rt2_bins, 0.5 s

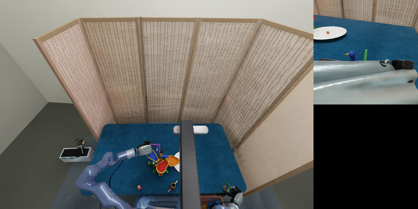R 252 -487 75, 88 39 -26, 42 -91 4, 3, tips -30 92 125, -28 118 126, -28 83 92, -42 84 79, -72 97 93. L 460 189 288, 70 8 -71, 8 -100 -4, 4, tips 15 89 119, 12 117 120, 15 85 84, 29 85 71, 58 99 87. Camera -56 73 1302, 70 4 -72, 5 -100 0

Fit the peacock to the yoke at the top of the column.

0 128 128 128 128 128 128 255 128 128 128 128 128 128 128 128 128 128 128 128 128 128 128 129 129 128 128 128 128 255 128 128 128 128 128 128 128 128 128 128 128 128 128 128 128
